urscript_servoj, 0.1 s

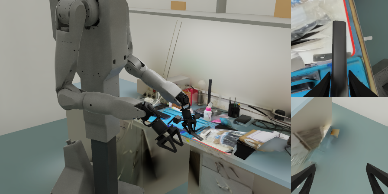R joints 6 -9 -1 96 -1 -39 0, 593 -297 226, 78 -8 -62, 0 -99 13, 89. L joints -3 24 -16 -74 0 32 26, 499 263 22, 41 -26 -87, -53 -85 1, 31. Torso joints -65. Base. Camera 955 -1396 879, -40 85 -34, 90 43 0
servoj([0.1077, -0.1486, -0.0169, 1.6835, -0.0181, -0.6838, -0.0013]) # right
rq_move(3) # right
servoj([-0.0472, 0.4139, -0.2832, -1.2857, -0.0081, 0.5576, 0.4506]) # left
rq_move(168) # left
set_torso([-0.065])
set_base([0.000, 0.000, 0.0000])

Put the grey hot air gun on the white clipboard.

servoj([-0.0464, 0.4137, -0.2832, -1.2848, -0.0082, 0.5574, 0.4507]) # left
rq_move(234) # left
